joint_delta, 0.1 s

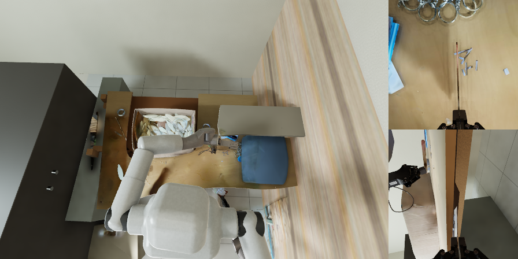R joints -69 20 -6 -94 93 1 54, 100 -203 -5, 92 34 -20, -21 -1 -98, 2. L joints -83 -11 114 -63 -56 48 -31, 394 -158 27, 4 -20 -98, -99 12 -6, 1. Camera 63 -46 1204, 36 2 -93, 4 -100 -1

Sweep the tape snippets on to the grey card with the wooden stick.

R500500500500500500500498 L506499493515522498484499
